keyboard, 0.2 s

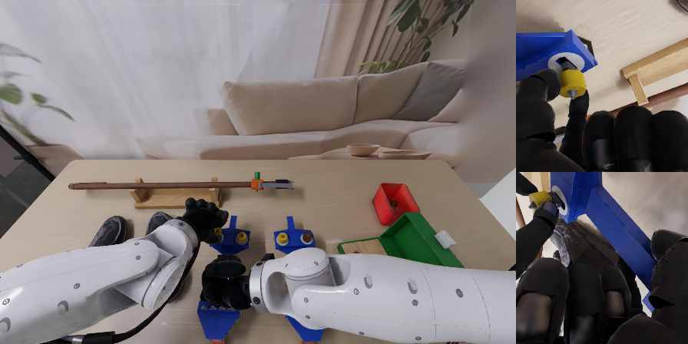R -88 546 172, -12 97 21, 98 15 -15, 26, tips -11 -130 202, 8 -165 202, -4 -124 119, -5 -129 104, 21 -117 96. L -104 520 287, 42 91 3, -6 0 100, 19, tips -13 143 202, 7 163 189, -4 128 108, 4 136 94, 15 128 80. Camera 622, -1 72 70, 100 1 0

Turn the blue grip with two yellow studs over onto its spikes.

R> x26 L> d1 r4 w3 i1 x19
